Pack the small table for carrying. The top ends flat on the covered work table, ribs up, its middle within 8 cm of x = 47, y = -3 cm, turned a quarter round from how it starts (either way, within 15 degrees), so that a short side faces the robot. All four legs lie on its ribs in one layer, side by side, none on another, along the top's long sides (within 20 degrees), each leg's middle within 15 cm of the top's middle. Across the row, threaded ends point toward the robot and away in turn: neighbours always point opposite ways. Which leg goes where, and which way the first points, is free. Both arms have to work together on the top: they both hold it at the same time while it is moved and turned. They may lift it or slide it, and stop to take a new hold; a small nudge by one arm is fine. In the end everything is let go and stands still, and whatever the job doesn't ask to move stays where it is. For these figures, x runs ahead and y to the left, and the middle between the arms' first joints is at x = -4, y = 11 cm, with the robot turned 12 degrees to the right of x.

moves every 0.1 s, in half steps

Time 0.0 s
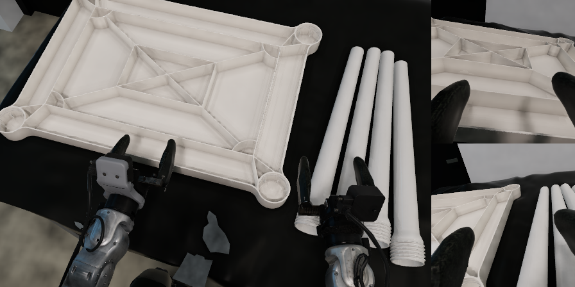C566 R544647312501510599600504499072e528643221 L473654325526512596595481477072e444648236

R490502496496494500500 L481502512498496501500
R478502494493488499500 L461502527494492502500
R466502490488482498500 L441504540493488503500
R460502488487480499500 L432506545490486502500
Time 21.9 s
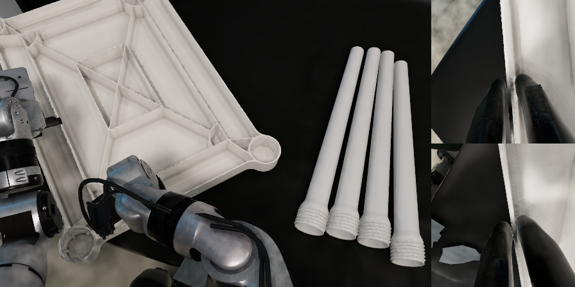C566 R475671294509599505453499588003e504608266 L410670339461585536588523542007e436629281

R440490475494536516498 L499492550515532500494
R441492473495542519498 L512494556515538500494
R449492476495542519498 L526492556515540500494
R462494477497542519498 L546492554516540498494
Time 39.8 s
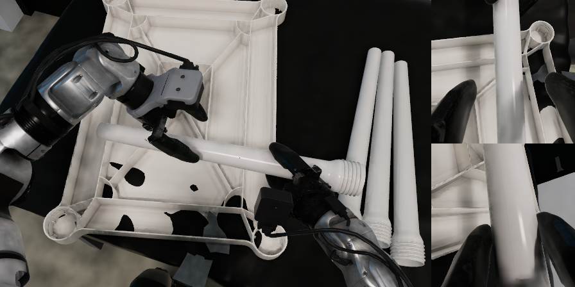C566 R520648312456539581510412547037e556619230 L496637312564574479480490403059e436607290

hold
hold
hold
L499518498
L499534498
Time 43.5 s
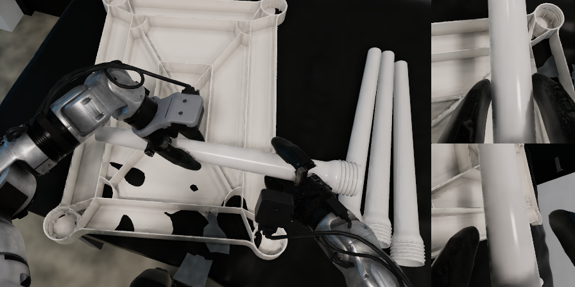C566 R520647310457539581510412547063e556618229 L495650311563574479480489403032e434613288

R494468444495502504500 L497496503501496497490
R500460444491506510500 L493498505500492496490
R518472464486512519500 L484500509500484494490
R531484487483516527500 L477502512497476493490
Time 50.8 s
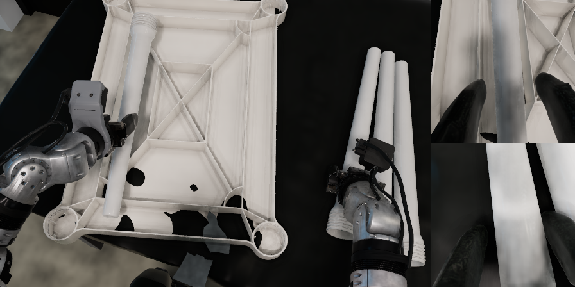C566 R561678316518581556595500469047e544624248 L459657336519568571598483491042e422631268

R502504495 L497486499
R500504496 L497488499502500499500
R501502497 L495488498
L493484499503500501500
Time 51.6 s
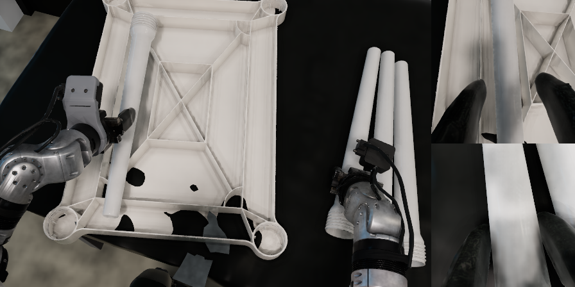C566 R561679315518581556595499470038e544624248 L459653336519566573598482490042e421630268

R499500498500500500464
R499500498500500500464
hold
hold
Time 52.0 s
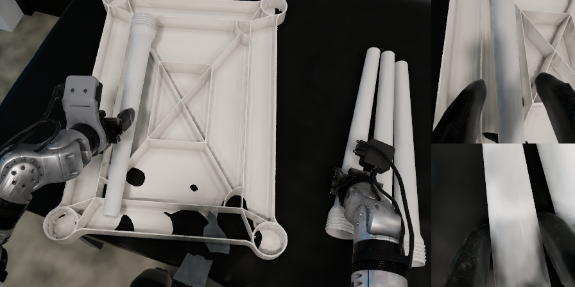C566 R561679315518581556595499470038e544624247 L458653336519566573598483490042e421630268

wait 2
R500482500
R500464500
R486436504501498502490
R472414512
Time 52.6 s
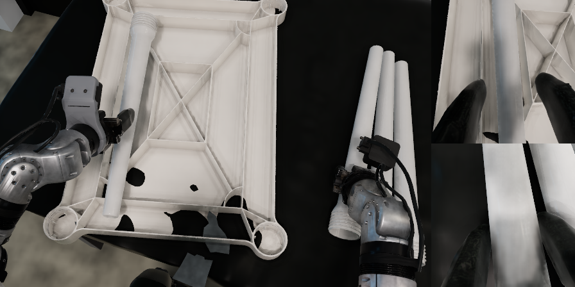C566 R560673314518582554595499470038e545623246 L458653336519566573598483490042e421630268

R448424515504494505490
R430438518506492508490
R434454519507492506490
R430464518507490506490
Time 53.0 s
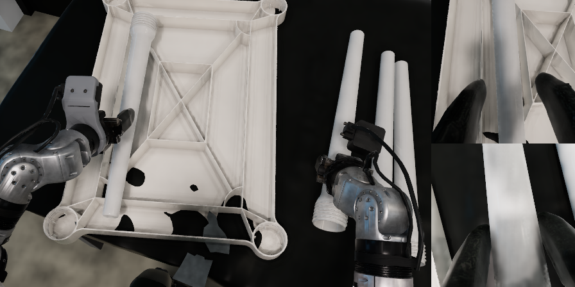C566 R550664316513582555597502474038e544624247 L458653336519566573598483490042e421630268

R425470518507492506490
R422474520506492508490
R421480518506492508490
R423486517505492507490
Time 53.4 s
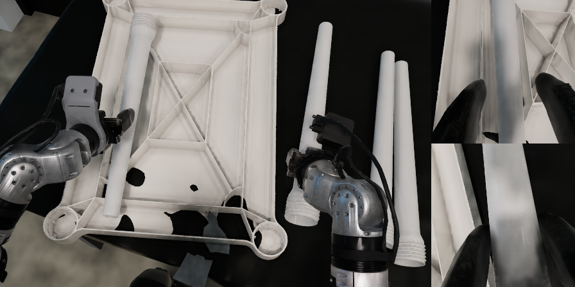C566 R536662318507582557598506479038e539626250 L458653336519566573598483490042e421630268

R427486517507492506490
R429490517505492507490
R423490517505490507490
R435490516505492507490
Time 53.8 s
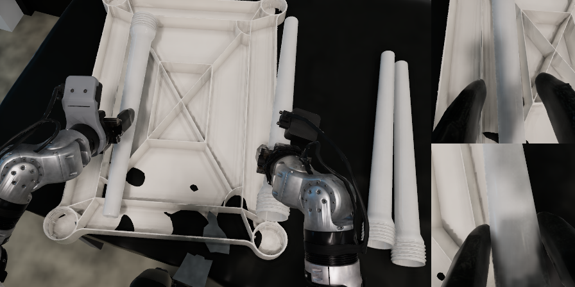C566 R523661320500581558598511485038e533628252 L458653336519566573598483490042e421630268

R437490515505494507490
R429490517505492507490
R442492516504494505490
R447494513504494505490
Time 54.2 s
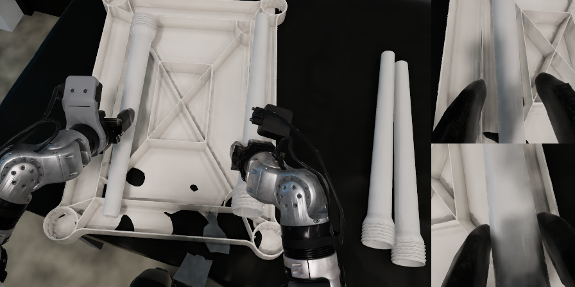C566 R513661321495581558598514489038e528628254 L458653336519566573598483490042e421630268

R452496514503496503490
R449494513504494505490
R462506512503496503490
R473514509
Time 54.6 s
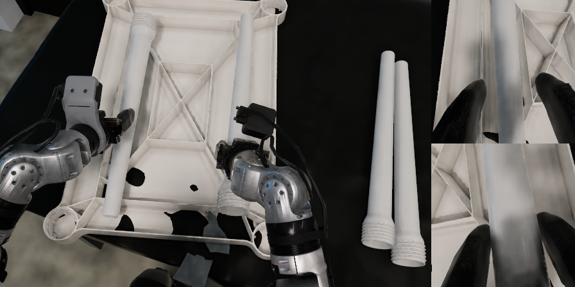C566 R507663322493581558598516490038e525628255 L458653336519566573598483490042e421630268

R478518509
R479514507505496502490
R483512507
R485510506
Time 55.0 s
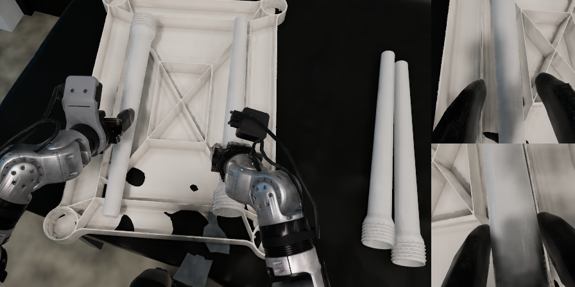C566 R505666323492580559598516492038e525629254 L458653336519566573598483490042e421630268

R490510506
R489512505
R491510504
R491504504
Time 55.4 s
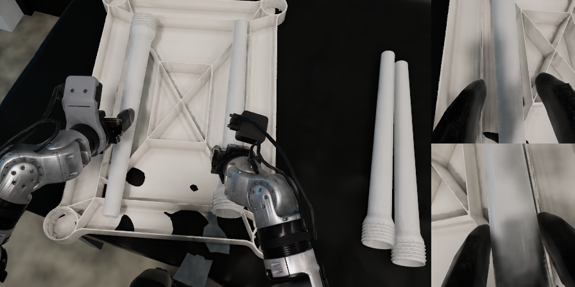C566 R505669323492580559598516492038e525629254 L458653336519566573598483490042e421630268

R493500503
R493498503
R490498502
R490498502
R493498503
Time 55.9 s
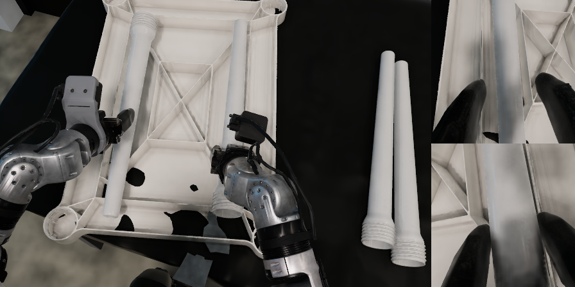C566 R504669323492580560598516492038e524629254 L458653336519566573598483490042e421630268

R494498502
R496498502
R496496502
R496498502
R496498502
hold
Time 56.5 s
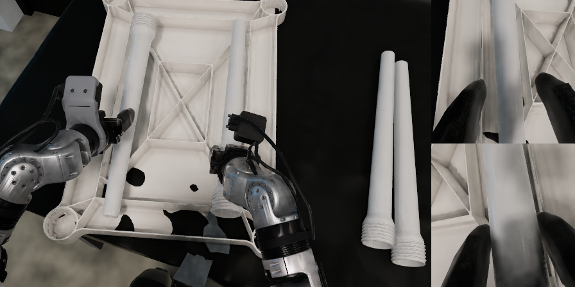C566 R504669323491580560598516492038e524629254 L458653336519566573598483490042e421630268

hold
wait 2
R501498502500500500514
R501498502500500500511
R500500500500500500508
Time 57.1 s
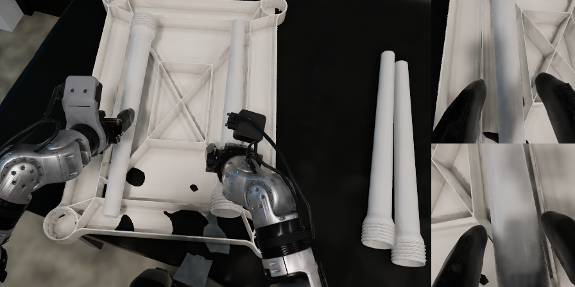C566 R504668324491579560598517493048e524629254 L458653336519566573598483490042e421630268

R501502497
R501502497
R501502497
R506482498500502500500
R509460496504502500500
R516426496509502501500
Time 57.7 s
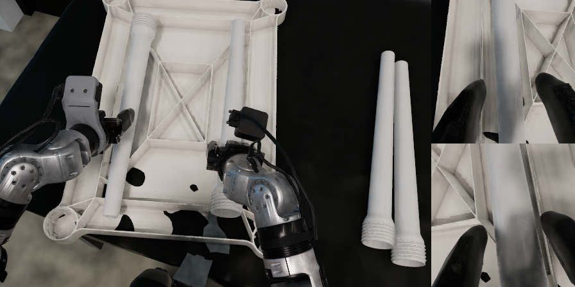C566 R504664324492578562598517492048e525629254 L458653336519566573598483490042e421630268

R524402496513502499500
R550426490509502496500
R567456485507504495500
R570482482502504495500
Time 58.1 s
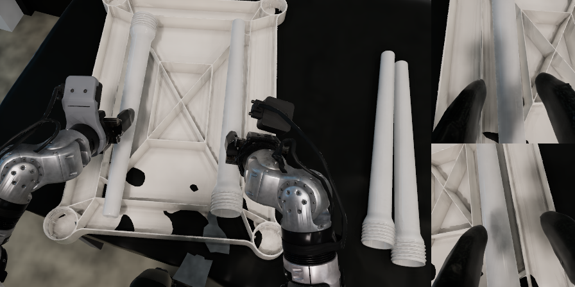C566 R514652322496575566598514490048e529628253 L458653336519566573598483490042e421630268

R568494481500502496500
R573502478498504494500
R571504479
R570504480498502496500
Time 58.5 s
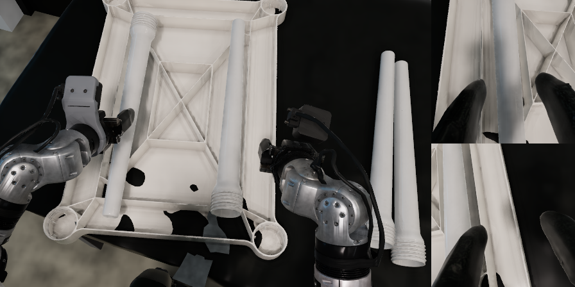C566 R527653319501576565599511487048e537628250 L458653336519566573598483490042e421630268

R574506480498504494500
R572506481496504495500
R576506479496504495500
R580508478494506496500
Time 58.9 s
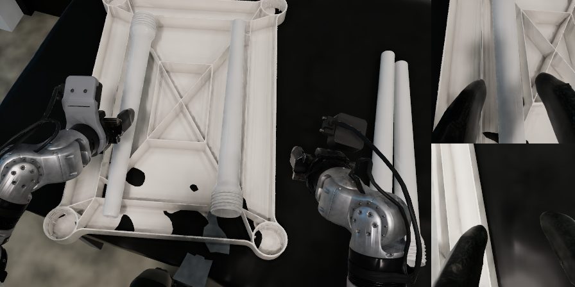C566 R540653315504577564599507485048e544625245 L458653336519566573598483490042e421630268

R578510479493506494500
R577512481494506496500e540468477
R581514481493506494500e538466478
R577512483494506496500
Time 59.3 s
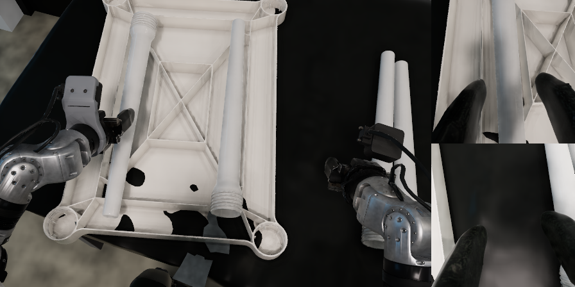C566 R554656311509580560598503482048e551621241 L458653336519566573598483490042e421630268

R567520485495506498500
R566524486494506496500
R558524489496506495500
R550520490496506495500
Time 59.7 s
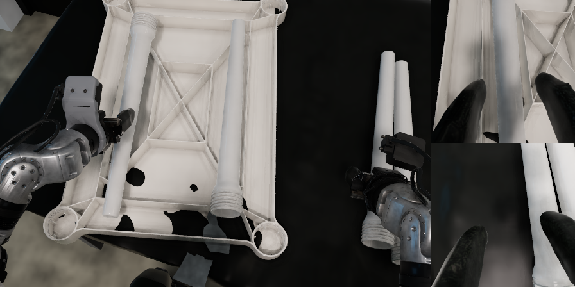C566 R563661309511582557598501480048e553618240 L458653336519566573598483490042e421630268

R542514491498506496500
R538510493498506496500
R534506494
R530504494
